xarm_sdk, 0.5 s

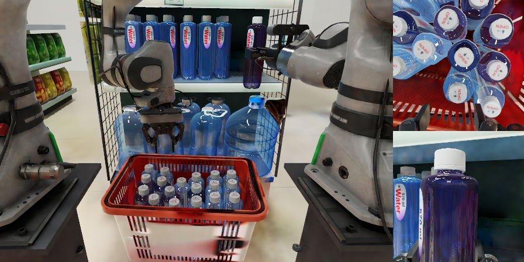R 463 -226 664, 94 33 8, 33 -94 0, 58. L 339 84 342, 0 -2 -100, -9 100 -2, 54. Camera -424 -1 735, 92 -3 -39, -3 -100 1
right.set_servo_cartesian([462.9, -225.6, 663.7, 0.3, -85.6, -161.0])
right.set_gripper_position(553)
left.set_servo_cartesian([339.4, 84.4, 342.3, -178.9, -0.2, -174.6])
left.set_gripper_position(510)

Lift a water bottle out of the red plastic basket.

right.set_servo_cartesian([462.9, -225.3, 676.7, -2.0, -84.1, -159.1])
right.set_gripper_position(169)
left.set_servo_cartesian([341.1, 89.8, 320.8, -179.9, -0.2, -175.1])
left.set_gripper_position(508)
